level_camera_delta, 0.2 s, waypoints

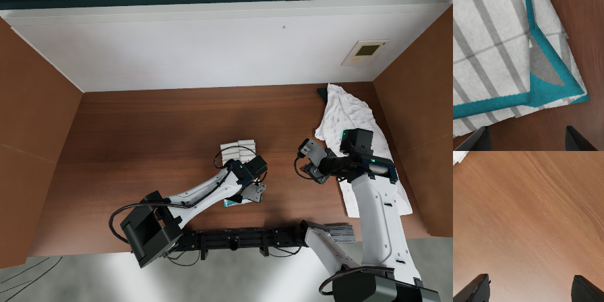R 286 618 189, -22 92 33, 68 -10 72, 49. L 28 718 114, -1 100 -1, -26 -1 -97, 46. Camera 804, 0 93 37, 100 1 0

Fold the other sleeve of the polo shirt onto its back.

R500500500500500500501 L503519500500501500492
